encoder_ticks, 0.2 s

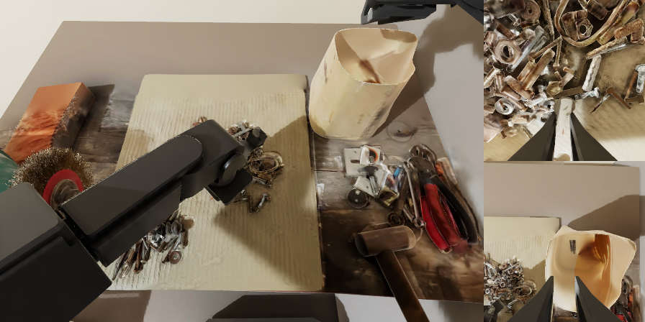R joints -82 7 72 -45 -69 -35 70, 698 -86 265, 44 1 -90, 2 -100 0, 22. L joints 63 -23 -87 62 70 -4 -72, 522 141 21, 0 0 -100, -72 -70 0, 14. Camera 355 109 507, 42 -2 -91, 0 -100 1
1119,2128,2872,1538,1267,1655,2850,22,2766,1786,1061,2756,2839,2001,1229,14

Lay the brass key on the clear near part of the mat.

1119,2128,2872,1538,1267,1655,2850,23,2780,1774,1069,2787,2849,2008,1210,12
